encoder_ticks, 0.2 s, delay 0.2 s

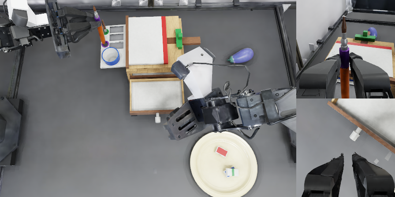R joints 4 -1 27 -19 36 75, 7 -43 146, 16 49 -86, 55 -76 -33, 10. L joints 53 -3 57 46 -57 -24, 233 138 197, 28 -96 -9, -96 -28 -2, 11. Camera -116 8 679, 30 1 -95, -1 -100 -1
2099,2042,2359,1833,2459,2903,10,2648,2010,2701,2569,1395,1773,11

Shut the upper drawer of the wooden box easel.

2217,2140,2309,1553,2634,3218,1,2648,2010,2701,2569,1395,1773,0
